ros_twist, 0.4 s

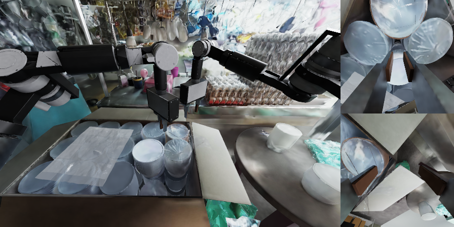R 633 -113 118, -1 1 -100, 64 -77 -1, 73. L 516 28 118, 1 0 -100, -77 -64 0, 17. Base. Camera 128 -2 450, 83 0 -55, 0 -100 0

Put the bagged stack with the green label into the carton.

right_twist: {linear: {x: 0.011, y: -0.001, z: 0.000}, angular: {x: -0.01, y: 0.00, z: 0.08}}
right_gripper: {position: 0.074}
left_twist: {linear: {x: 0.000, y: -0.007, z: 0.000}, angular: {x: 0.00, y: 0.00, z: 0.07}}
left_gripper: {position: 0.016}
cmd_vel: {linear: {x: 0.000, y: 0.000}, angular: {z: 0.000}}
